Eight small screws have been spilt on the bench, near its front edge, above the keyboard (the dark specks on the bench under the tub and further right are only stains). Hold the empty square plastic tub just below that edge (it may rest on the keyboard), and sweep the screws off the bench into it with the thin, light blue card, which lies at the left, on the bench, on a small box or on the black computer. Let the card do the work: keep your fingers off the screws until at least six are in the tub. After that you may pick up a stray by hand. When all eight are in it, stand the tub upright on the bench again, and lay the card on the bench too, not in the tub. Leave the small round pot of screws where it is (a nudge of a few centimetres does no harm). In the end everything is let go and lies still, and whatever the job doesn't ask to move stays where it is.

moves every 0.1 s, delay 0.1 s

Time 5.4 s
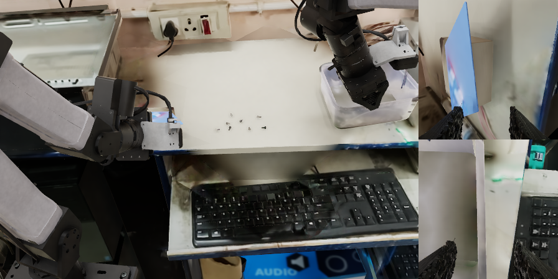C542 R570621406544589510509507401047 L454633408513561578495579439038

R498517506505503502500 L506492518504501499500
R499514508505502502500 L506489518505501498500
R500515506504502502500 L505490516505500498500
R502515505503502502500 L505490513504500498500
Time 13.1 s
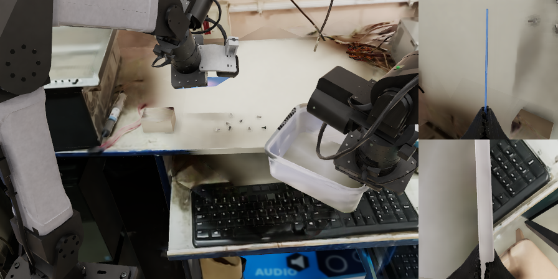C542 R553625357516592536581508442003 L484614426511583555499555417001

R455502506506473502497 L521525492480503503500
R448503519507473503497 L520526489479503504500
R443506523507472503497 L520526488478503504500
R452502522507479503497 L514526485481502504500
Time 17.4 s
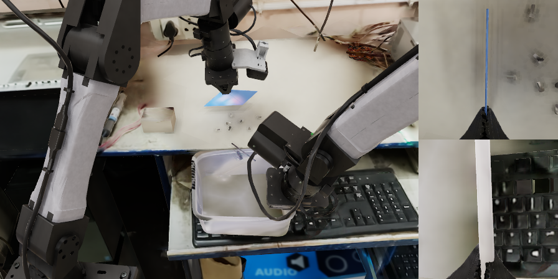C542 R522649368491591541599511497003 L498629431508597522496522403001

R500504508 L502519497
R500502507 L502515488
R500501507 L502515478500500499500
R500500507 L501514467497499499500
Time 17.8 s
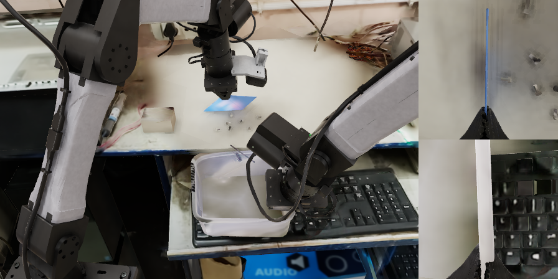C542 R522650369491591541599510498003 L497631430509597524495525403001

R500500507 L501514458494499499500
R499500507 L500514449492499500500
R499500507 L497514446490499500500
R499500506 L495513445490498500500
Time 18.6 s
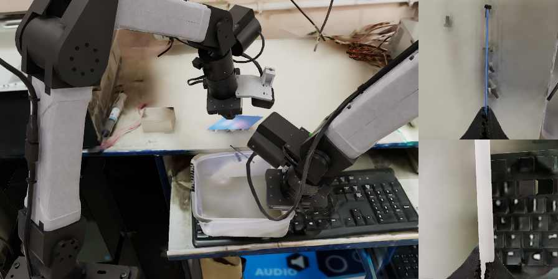C542 R522650369491591540599511498003 L499631410511596525494526404001

R500499506 L490510443487497502500
R500499506 L489503447486497502500
R500499506 L487496450486496503500
R500498503 L488486463488496503500
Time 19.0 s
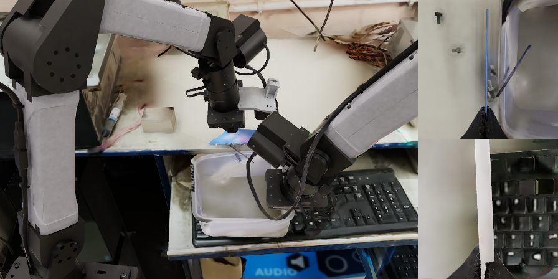C542 R522650369490591540599511498003 L500631399511597520493521402001

R500496501 L490475477492496502500
R501492492 L500472503499496500500
R502488483 L511470525504496498500
R502487482 L512478527505496497500
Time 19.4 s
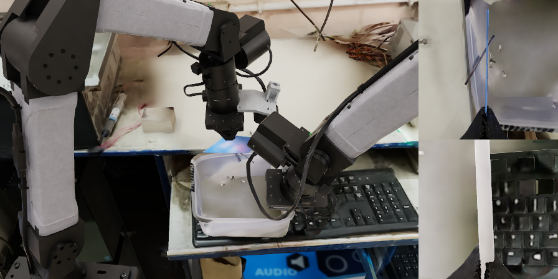C542 R522650369490591540599511498003 L499627394508599513493513401001

R513484478 L509493529504497500500
R525485474 L505503531503497503500
R530489472 L505502534504497503500
R535495477498499497497 L507498540506497502500
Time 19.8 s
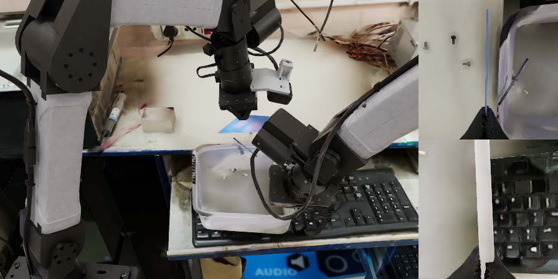C542 R523645367488589544599515496003 L506623402512598517494518402001

R540500481497498496497 L507496543507498503500
R541503483496497495497 L506497540507498503500
R529505486496495496497 L503500538506498503500
R514506487496493497497 L500503533505498504500
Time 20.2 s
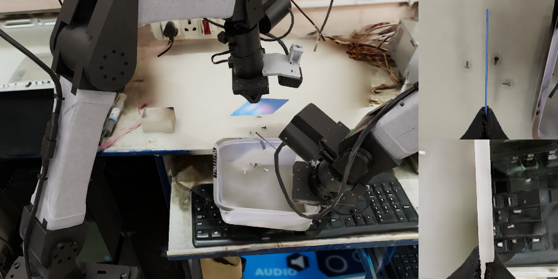C542 R533643367491589546599514492003 L513622413513597522494523403001

R508509487495493498497 L500503532505498504500
R507509487496494499497 L497503526504498503500
R506511488496495499497 L494506521503498503500
R505512489496496499497 L492508518502497503500
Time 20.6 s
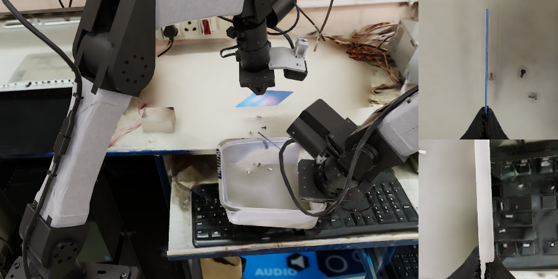C542 R535644368491589545599513495003 L516622420513596525494526404001

R505513490496497499497 L492509518502497503500
R505513490496498499497 L493510517502497503500
R505512491496498499497 L492509516502498503500
R505511490497499499497 L492506515503498503500
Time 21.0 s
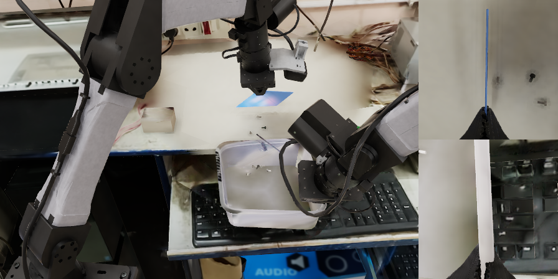C542 R535645369490589544599513497003 L517625423513596525494526404001

R505511492497499499497 L492506515503498502500
R505511494 L492506515503497502500
R505510495 L493506516503497502500
R505508495 L493505515503497502500
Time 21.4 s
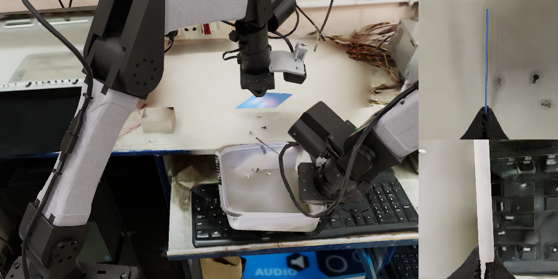C542 R535647369490590542599512498003 L516626423512596525494526404001

R505505495 L493503513503497501500
R505505495 L493501512503497501500
R505504495 L492501512503498501500
R504504495 L492501512503498501500
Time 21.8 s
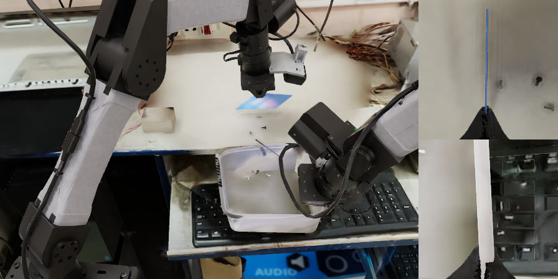C542 R535647369490590542599512499003 L516627424511596525494526404001

R504504495 L493501511503498501500
R504504495 L497501508
R504503495 L501501504
R504502495 L503502502
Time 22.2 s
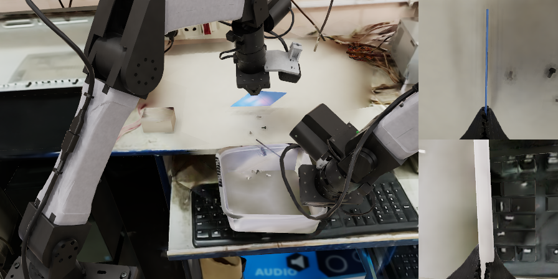C542 R535648368489590542599513499003 L514627427509596527495527404001

R504502496 L503502501
R503501496 L502502499
R502501497 L501502498
R502501497 L501501498
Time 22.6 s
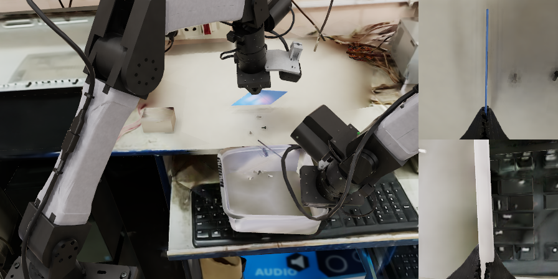C542 R536648368489590542599513498003 L514627427510595528496529404001

R502501497 L500501498
R502501497 L500502498
R501500497 L500502498
R501500497 L500501498
R501500497 L499501498
R501500498 L499502499
R500500498 L499502499
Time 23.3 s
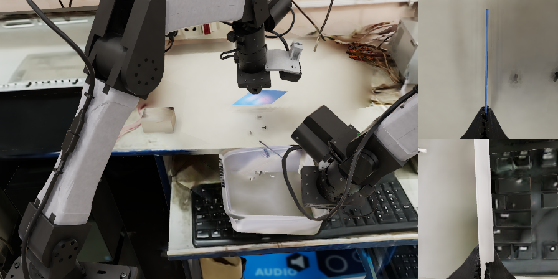C542 R537648368490590542599512497003 L514627428510595528496529404001

R499500498 L499501499
R498499498 L499501498
R498499499
R498499499
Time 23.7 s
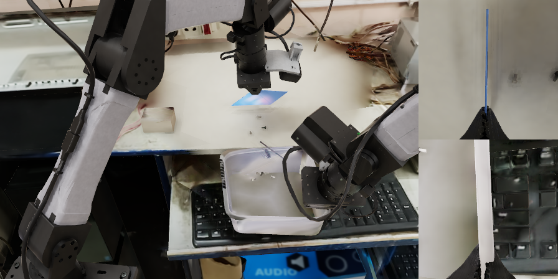C542 R537649368491590542599511497003 L514627427510595528496529404001

R498499499
R498499500
R498499500
R498500500 L501503500
R498501501 L501506500
R498502503500500501497 L502514500
R498504505 L503520501
